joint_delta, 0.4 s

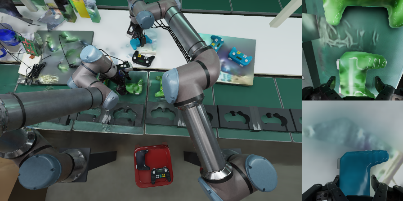R joints 114 -20 22 -92 -91 -94, 764 78 37, 0 0 -100, -88 -47 0, 72. L joints 52 -73 128 -158 -109 53, 427 126 39, -3 -39 -92, 100 -5 -1, 88. Camera 85 0 757, 33 0 -94, 0 -100 0

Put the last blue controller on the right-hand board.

R499479504511501499459 L506450488562498506499
